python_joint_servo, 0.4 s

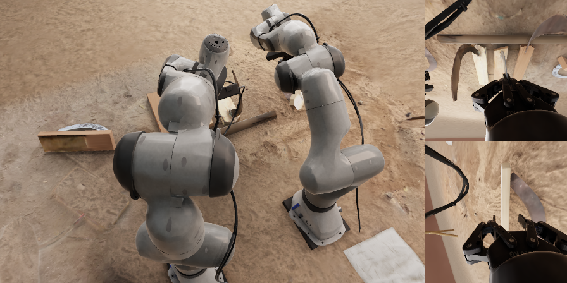R joints -7 58 -17 -62 -14 87 42, 558 -551 91, -62 -27 -74, 61 42 -67, 64. L joints -31 -3 0 -131 14 143 -38, 506 -33 268, 31 -2 -95, 4 100 0, 4. Camera -182 255 1132, 47 -22 -86, -42 -91 0
right.servo_j([-0.120, 1.019, -0.297, -1.088, -0.237, 1.520, 0.739])
right.gripper.move(0.064)
left.servo_j([-0.545, -0.049, -0.001, -2.284, 0.244, 2.500, -0.666])
left.gripper.move(0.004)

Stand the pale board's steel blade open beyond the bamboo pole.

left.servo_j([-0.548, -0.068, -0.009, -2.344, 0.260, 2.536, -0.697])
left.gripper.move(0.000)
